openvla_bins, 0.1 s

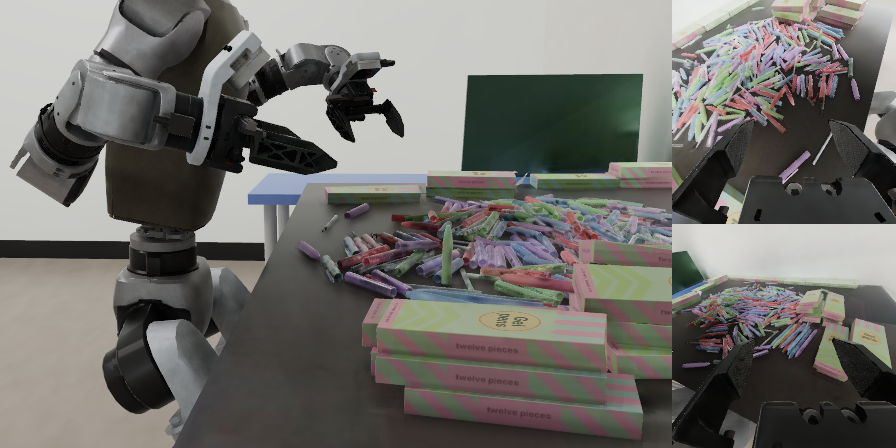R -23 -65 709, 92 19 34, 29 26 -92, 82. L 61 -141 1199, 40 72 -56, -89 14 -44, 82. Camera 258, -1 -98 -22

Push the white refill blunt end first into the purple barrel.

128 128 128 128 128 128 255 128 135 126 133 143 131 255
